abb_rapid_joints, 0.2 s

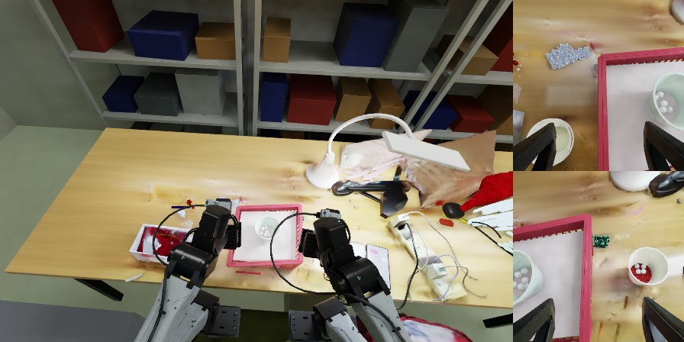R joints 25 37 46 -55 15 23, 204 -134 215, 72 5 -70, -3 -99 -10, 69. L joints -18 38 46 -53 -7 -16, 212 133 216, 70 -10 -70, -4 -99 11, 69. Camera -118 40 878, 64 2 -77, 6 -100 3
T_ROB_R: MoveAbsJ [24.8,36.6,45.9,-55.3,14.8,23.1], vmax, fine, tool0;
T_ROB_R: g_MoveTo 69.1;
T_ROB_L: MoveAbsJ [-17.8,37.9,46.2,-53.2,-6.8,-15.6], vmax, fine, tool0;
T_ROB_L: g_MoveTo 69.3;

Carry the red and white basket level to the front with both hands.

Stop;
